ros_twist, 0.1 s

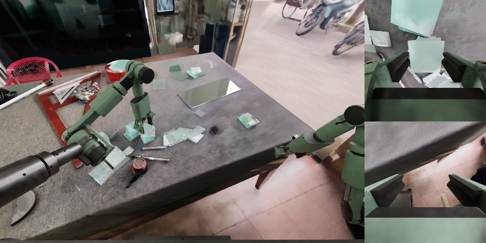R 496 -458 83, 26 0 -97, -2 -100 0, 75. L 678 190 74, 0 1 -100, 88 -47 0, 60. Base. Camera 106 0 679, 71 0 -70, 0 -100 0

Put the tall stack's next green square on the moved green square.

right_twist: {linear: {x: 0.000, y: 0.000, z: 0.000}, angular: {x: 0.00, y: 0.00, z: 0.00}}
right_gripper: {position: 0.075}
left_twist: {linear: {x: 0.002, y: -0.005, z: -0.016}, angular: {x: -0.02, y: -0.01, z: 0.00}}
left_gripper: {position: 0.056}
cmd_vel: {linear: {x: 0.000, y: 0.000}, angular: {z: 0.00}}
